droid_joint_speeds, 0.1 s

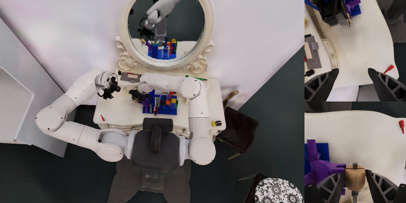R joints 23 -94 -40 -78 20 -22 36, 405 151 117, 0 32 -95, 1 95 32, 36. L joints -69 -23 67 -113 -24 13 -67, 387 291 231, 19 -10 -98, -94 28 -21, 56. Camera -199 12 1242, 47 2 -88, 6 -100 1

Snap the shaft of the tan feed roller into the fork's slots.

[0.02, 0.04, -0.01, -0.06, -0.02, 0.01, -0.03, 1.00, 0.00, 0.00, 0.00, 0.00, 0.00, 0.00, 0.00, 0.32]
